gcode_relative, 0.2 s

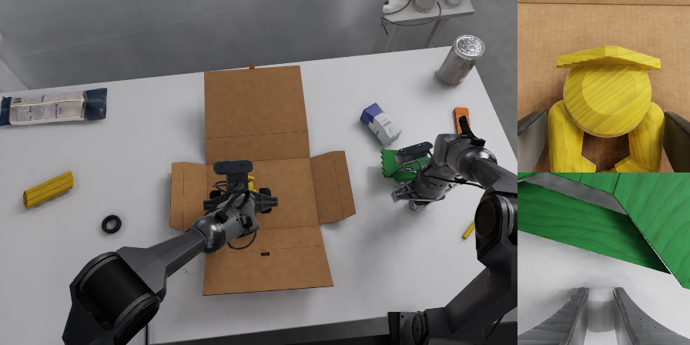R 284 -383 13, -8 -1 -100, 14 -99 0, 17. L 341 26 33, 51 -2 -86, -7 -100 -2, 79. Camera -2 3 875, 43 -3 -90, -12 -99 -3

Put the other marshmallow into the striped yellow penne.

T1 G91 G1 X0.0 Y0.0 Z0.0 A0.0 B0.0 C0.0 S16.2
T2 G91 G1 X-6.7 Y15.7 Z-0.8 A0.0 B0.2 C0.6 S37.3
